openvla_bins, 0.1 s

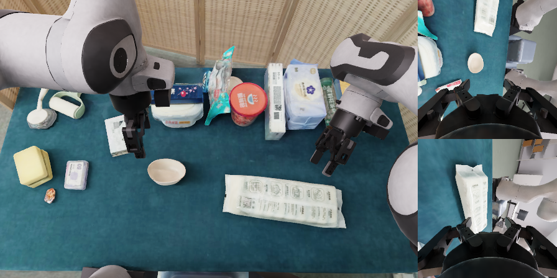R 297 74 700, -42 87 25, -5 25 -97, 85. L -149 2 592, 0 69 73, 4 73 -69, 85. Camera 832, 1 -36 -93

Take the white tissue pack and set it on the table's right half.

128 128 128 128 128 128 255 128 128 128 128 128 128 255
